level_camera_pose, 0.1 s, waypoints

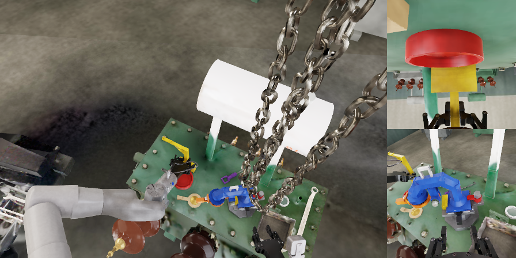R 224 937 176, -22 41 88, 97 19 15, 39. L -29 1018 468, 40 50 77, -89 0 46, 14. Camera 1107, 0 86 52, 100 0 0
R556734294478541588597519515039 L493755367540550577411500546014

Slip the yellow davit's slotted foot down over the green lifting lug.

R556734294478541588597520515040 L493755367540551576411500546038
